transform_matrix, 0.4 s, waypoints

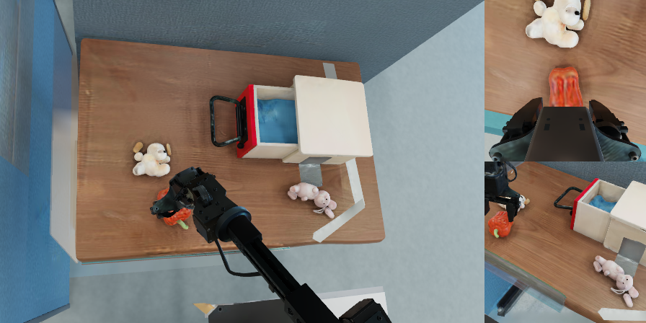R 240 130 61, 2 2 -100, 33 -94 -1, 56. Camera 130 260 766, 25 -31 -92, -1 -95 32
matrix: 0.944 0.331 0.018 0.240 0.331 -0.944 0.016 0.130 0.022 -0.009 -1.000 0.061; gripper: 0.056

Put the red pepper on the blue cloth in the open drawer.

matrix: 0.944 0.330 0.007 0.238 0.330 -0.944 -0.001 0.128 0.006 0.003 -1.000 0.028; gripper: 0.052
